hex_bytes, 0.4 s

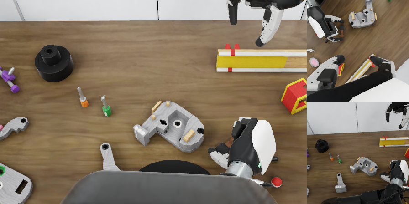R 145 604 531, -23 96 -17, -62 0 79, 56, tips -5 102 187, -5 177 181, -14 122 115, -33 124 111, -52 127 109. L 124 837 402, -40 71 58, 84 3 54, 76, tips 9 92 185, 8 186 179, 17 123 114, 36 124 110, 55 127 108. Camera 864, -5 85 52, 100 6 0

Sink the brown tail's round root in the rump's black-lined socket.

8008008008008008006998008008008008008008008008008008008008008008007B87FF85A8107F67F9361800800800800800800800800800800800800800800800
